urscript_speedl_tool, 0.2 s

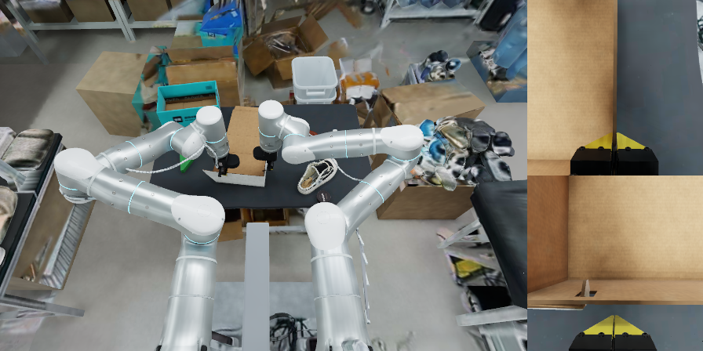R 12 1183 784, -1 100 0, 13 0 99, 0. L -224 1177 748, 0 100 -1, -13 -1 -99, 2. Camera 1266, -2 85 53, 100 2 0

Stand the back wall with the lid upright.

speedl(in_tool([-0.002, 0.016, -0.004, 0.00, 0.00, 0.00]), a=5) # right
rq_move(255) # right
speedl(in_tool([0.000, 0.000, 0.000, 0.00, 0.00, 0.00]), a=5) # left
rq_move(255) # left
